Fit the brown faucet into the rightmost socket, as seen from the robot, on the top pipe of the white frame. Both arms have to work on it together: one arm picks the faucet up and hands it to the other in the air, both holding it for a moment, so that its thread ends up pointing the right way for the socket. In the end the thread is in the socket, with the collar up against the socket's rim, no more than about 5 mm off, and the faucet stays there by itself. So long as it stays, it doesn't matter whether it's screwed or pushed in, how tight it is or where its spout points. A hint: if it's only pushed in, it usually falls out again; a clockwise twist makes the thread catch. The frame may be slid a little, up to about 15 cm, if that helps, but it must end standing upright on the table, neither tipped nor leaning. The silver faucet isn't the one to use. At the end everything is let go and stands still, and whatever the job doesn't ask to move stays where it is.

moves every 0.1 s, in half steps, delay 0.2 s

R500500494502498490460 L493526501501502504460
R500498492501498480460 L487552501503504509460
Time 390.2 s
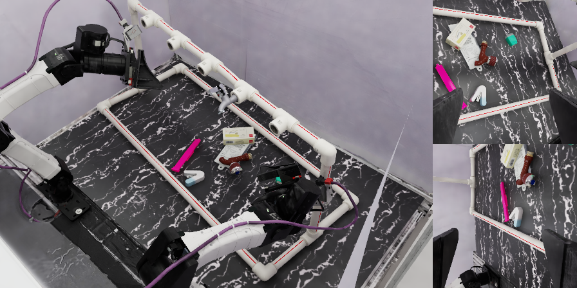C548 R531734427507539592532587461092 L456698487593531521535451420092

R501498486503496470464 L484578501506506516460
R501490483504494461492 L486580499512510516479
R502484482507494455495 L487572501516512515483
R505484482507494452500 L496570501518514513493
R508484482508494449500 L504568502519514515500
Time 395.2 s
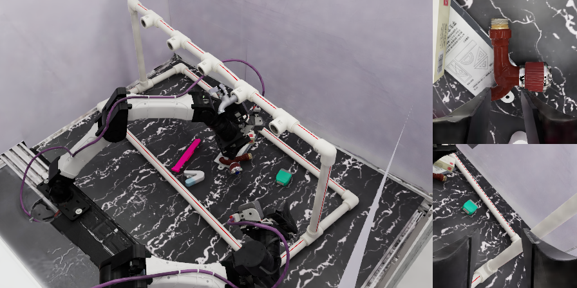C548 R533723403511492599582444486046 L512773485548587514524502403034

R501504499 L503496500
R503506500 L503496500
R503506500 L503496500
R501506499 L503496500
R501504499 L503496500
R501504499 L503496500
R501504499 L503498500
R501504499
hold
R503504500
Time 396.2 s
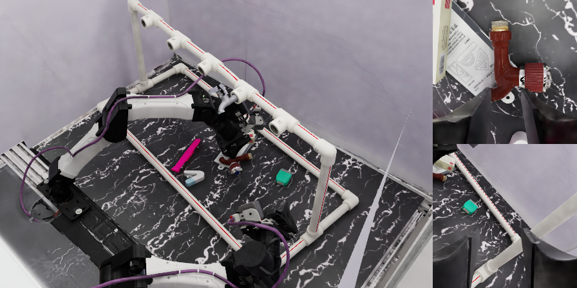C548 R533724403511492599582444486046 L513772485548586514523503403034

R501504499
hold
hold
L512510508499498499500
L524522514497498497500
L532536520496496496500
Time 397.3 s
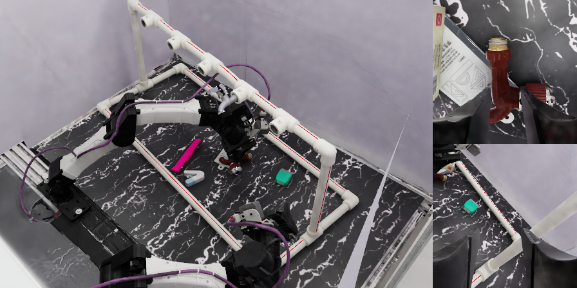C548 R533724403512492599582445486046 L517779486548586514523502403034

L515516513496498496500
L515516513497498494500
L515514513497496494500
L512516513497496494500
L514512512497498494500
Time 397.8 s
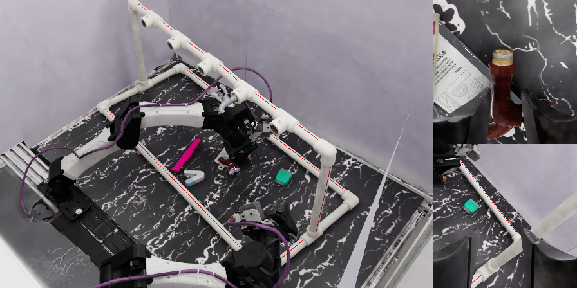C548 R533724403512492599583445486046 L519783487548587513523502403034

L512510513497498494500
L511508512497496494500
L511504512497496494500
L508500512497496494500
L508500512497496494500
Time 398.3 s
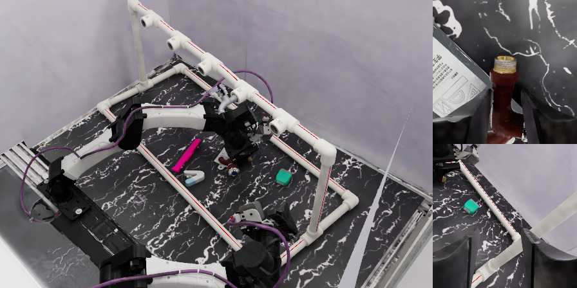C548 R533724403512492599583445486046 L519785487548587513523502403034

L508498512497498494500
L508498512497498494500
L508498512497496494500
L508498512497496494500
L508498512497496494500
L508498512497496494500
L508498512497496494500
L508498512497498494500
L507498507
L506500503
L503500497
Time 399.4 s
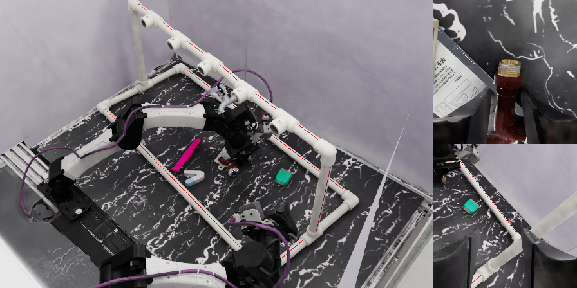C548 R533724403512492599583445486046 L520785488549586513524501403034

L502500496
L502502496
L502502496
L502502496
L500502497
L502502496
L502500496
L502500496
hold
L502500496499500499467
L502500496499500499467
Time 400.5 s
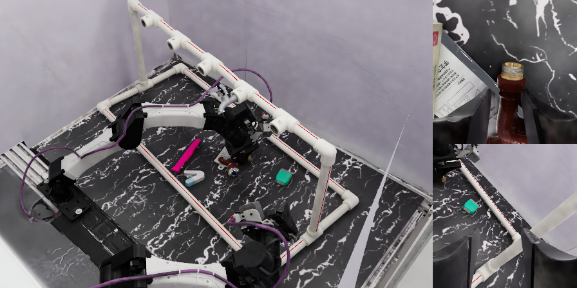C548 R533724403512492599583445486046 L520785489550586513524501403034

L502500496500500500478
L499500496500500500481
L499500496500500500481
L499500496500500500481
R480504513497502491500 L485482492
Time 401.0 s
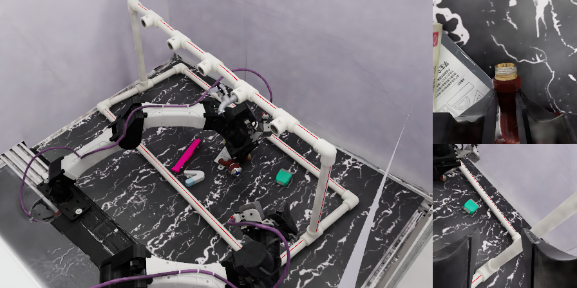C548 R533724403512492599583445486046 L521785489550586513524500403020

R458506525492504483500 L471464486
R438510539490506474500 L453450478
R429514544486510467500 L437438471
R450526541484518474500 L440428468
R469536537480524478500 L441418462502500493490
R476530533481530474500 L441412460502498490490
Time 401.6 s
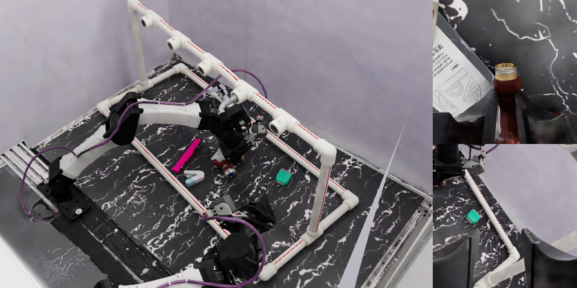C548 R518723409506492600573433490046 L514785487546588512525500403020

R475516532483530467500 L434412449503498489490
R492498518488530470500 L455420457505500487490
R496494520490534466500 L465430462503488489490
R495486524493536460500 L467442470502476493490
R475482534494528459500 L460456474501468499490
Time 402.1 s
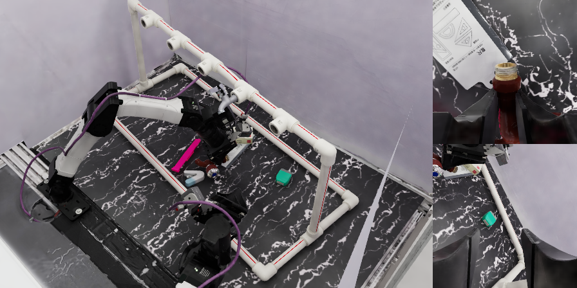C548 R505732418504502600566425499046 L502777481546588511525499403020

R470486541496528457500 L450458473500462503490
R483478540503534456500 L442454470498458504490
R486468541509534459500 L439454472500458506490
R473468541513528461500 L433454472500458506490
R470468544514526462500 L430456472501456507490
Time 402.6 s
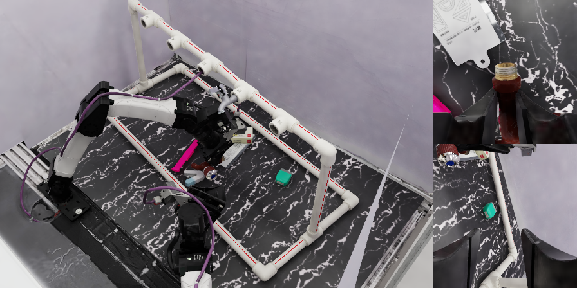C548 R495741426514516598546412508046 L497772476544588518541498409020

R466466543515522467500 L429460473500458508490
R457470542515520469500 L426462473501456510490
R450466543517518471500 L425462475500456511490
R447454546522516477500 L426462476501456510490
R439456549522516477500 L424458477501456510490
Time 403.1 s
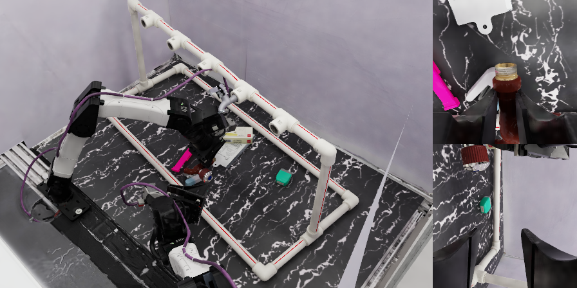C548 R487751433526522594520404517046 L490768471536590525561497421020

R439464546521516478500 L427454478503456509490
R439468540518514481500 L431452479501460507490
R455464531517512489500 L443454485504468504490
R462462524517510492500 L449452490506474503490
R465464521517510495500 L456450494506476503490
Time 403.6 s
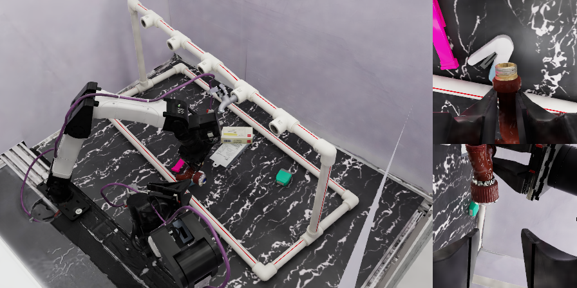C548 R476755440534519592500402520046 L481767467524593530578500437020

R461474523513508493500 L459450494506480503490
R461478520512506495500 L462450494506482500490
R467476517511506498500 L462456494507486502490
R474472513513504502500 L465460494507490502490
R476472512513504502500 L468458497507492502490
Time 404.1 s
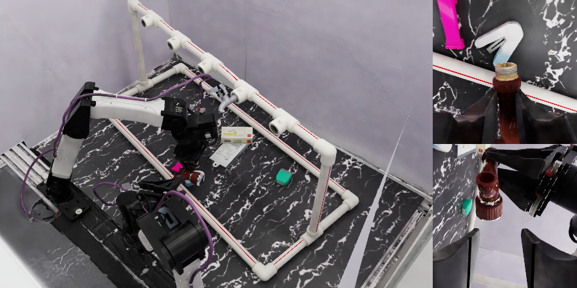C548 R471756443539515591492402520046 L478765465518593531585501448020

R473474512513504502500 L469456499507492502490
R470478514511502500500 L469454499507490502490
R467480514511502500500 L469454499508490500490
R473478512510502502500 L469460499508494500490
R478474509513502505500 L470462500508496500490
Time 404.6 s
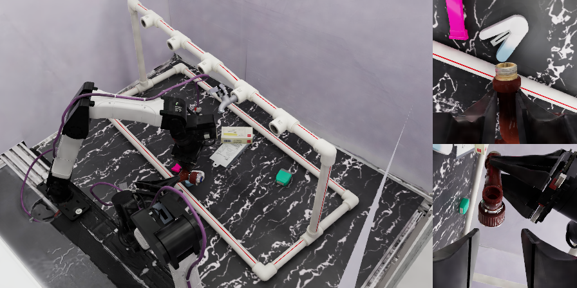C548 R469757444541515590488403521046 L476763464516594531588501453020

R481470509514502506500 L473464500508498500490
R483472508511502506500 L473464503508498500490
R483472508511502506500 L473464503508500503490
R483474508511502506500 L474464502508500503490
R483476508511500506500 L474464502510500502490
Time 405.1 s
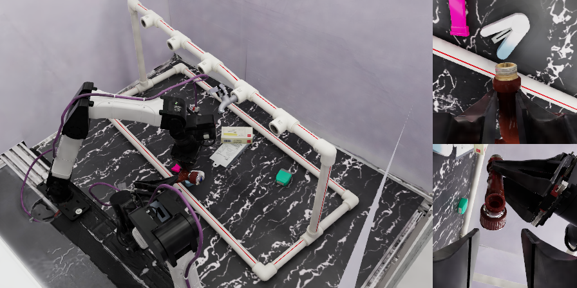C548 R468757444541514590487403521046 L476763464515594532589501455020

R483476505511500506500 L476466503508500500490
R483476505511500506500 L476470503508500500490
R484476506511500506500 L476470503507502502490
R483476505511500506500 L476470503507502502490
R483476505511500506500 L476470503507502502490
R483478505511500506500 L476470503507500502490
R483478505511500506500 L476470503507500502490
R484478506511500506500 L477472502507500502490
R483478505511500506500 L480474502507502502490
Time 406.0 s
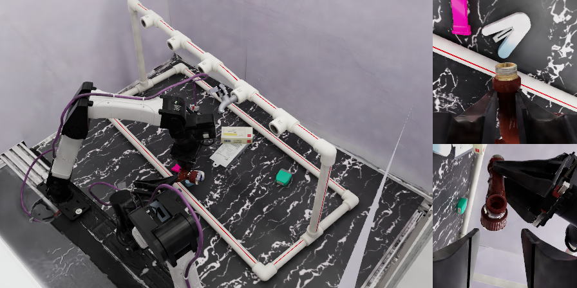C548 R468756444542514590486403521046 L475762464514594532589502455020

R483478505511500506500 L482476501507502502490
R483478505510500507500 L483476502507502502490
R483478505510500507500 L483476502506500500490
R483478505510500507500 L483476502506500500490
R483478505510500507500 L483476502507500499490
R483478505510500507500 L483476502507500499490
R486480505510500507500 L483478502506500500490
R491484505508502506500 L483478502506500500490
R497490503507502504500 L484482501507500502490
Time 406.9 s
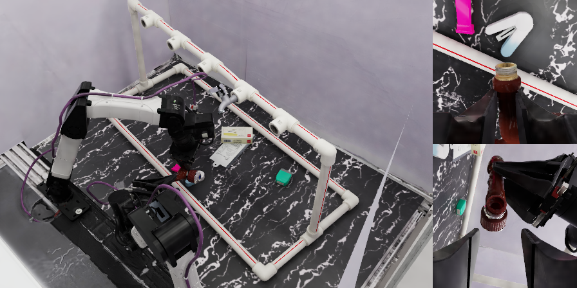C548 R467755445541513590487403519046 L474761464514593533589502455020

R499492501506502503500 L484482501507502502490
R499494501506502503500 L484482501507500502490
R499496501 L483482502
R499496501 L484482504
R497498503 L483482502
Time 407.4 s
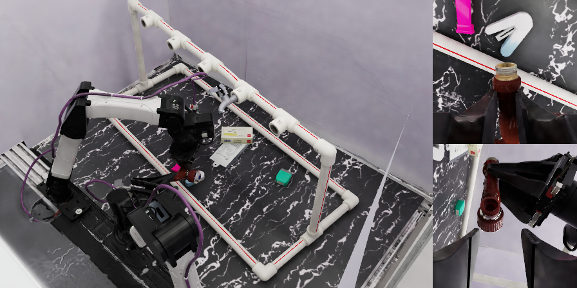C548 R466754445541511590488402518046 L474761464515593533589502455020

R497498503 L483482502
L483482502
R497498503 L483482502
R497498503 L483482502
R497498503 L486482502
L489486502
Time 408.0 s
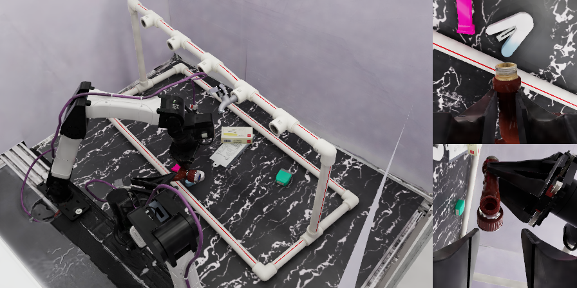C548 R466754445542511590489402517046 L474760464514593534589503455020

L494492503
hold
hold
hold
hold
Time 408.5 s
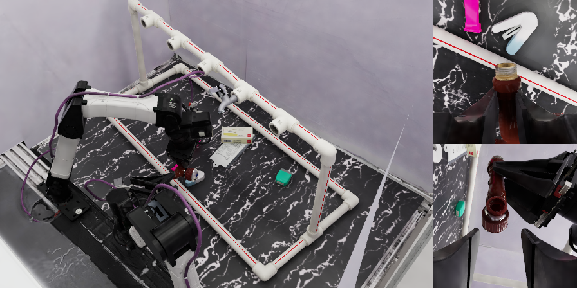C548 R466754445542510590490402516046 L472758464514592536589504455020

hold
R501504513498498504500
R503510527498496510500
R506514538499496514500
R510520543498494515500
R513522540497494514500
R507520529497494511500
R503516524497494508500
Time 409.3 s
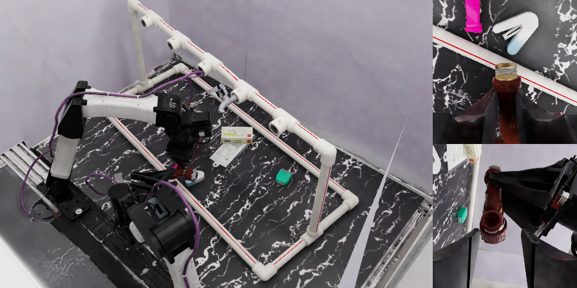C548 R466753449541510591494401514046 L472758464514592536589504455020

R505516523497496506500
R509514524497496506500
R511512520
R509510519
R508508520
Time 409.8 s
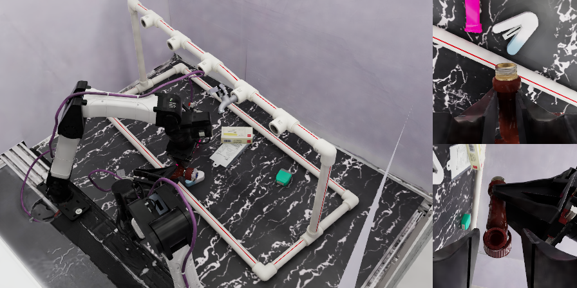C548 R467755453539512591496401515046 L472758464514592536589504455020

R508508520
R508508517
R507506513
R505504509
R505504509
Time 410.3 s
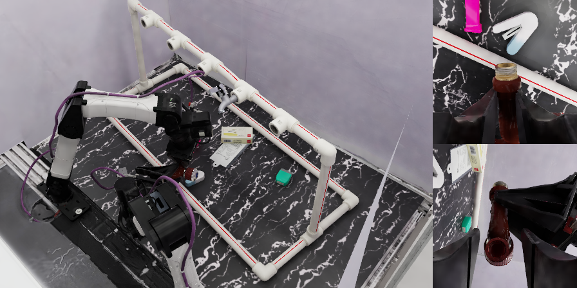C548 R468756455539513591497401515046 L472758464514592536589504455020

R507502507
R507502507
R507502507
R507502507
R507502507
R505502506
R501502504
hold
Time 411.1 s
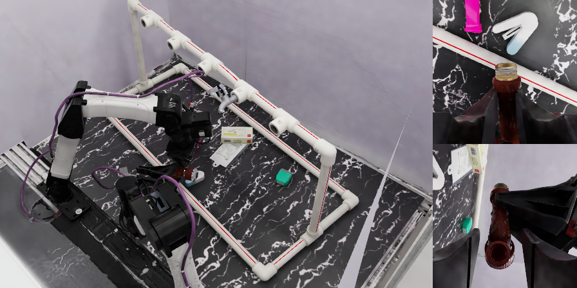C548 R468757456538513591497401516046 L472758464514592536589504455020

hold
hold
hold
R500500500500500500460
R500500500500500500460
